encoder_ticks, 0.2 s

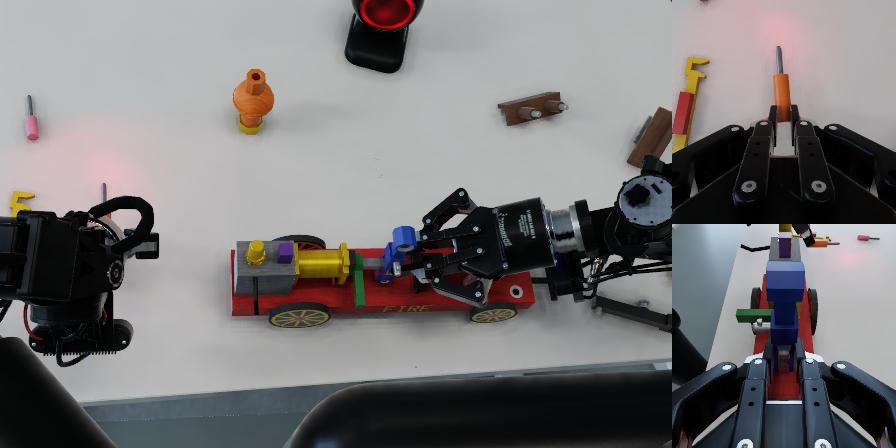R joints 72 -23 -39 73 75 35 -25, 313 -35 98, 1 87 -50, 100 0 1, 21. L joints -80 40 44 -100 -131 -14 -26, 370 294 47, 50 -2 -87, -3 -100 0, 15. Camera 3 197 883, 41 -18 -89, -9 -98 16
2872,1791,1599,2877,2904,2446,1761,21,1138,2504,2554,911,553,1885,1749,15

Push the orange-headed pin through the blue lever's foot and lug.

2872,1791,1599,2877,2904,2446,1761,0,1134,2505,2555,908,553,1885,1746,0
